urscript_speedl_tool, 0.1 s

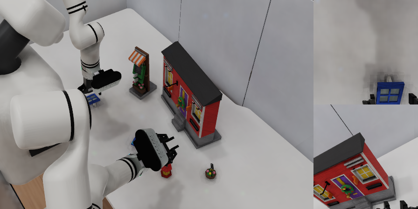R 43 828 618, 56 46 69, 48 50 -72, 22. L -238 950 927, -14 96 22, -85 0 -53, 62. Camera 989, 0 73 68, 100 0 0

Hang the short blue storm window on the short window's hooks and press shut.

speedl(in_tool([0.000, 0.000, 0.000, 0.00, 0.00, 0.00]), a=5) # right
rq_move(165) # right
speedl(in_tool([-0.004, -0.003, 0.043, 0.00, 0.00, 0.00]), a=5) # left
rq_move(0) # left
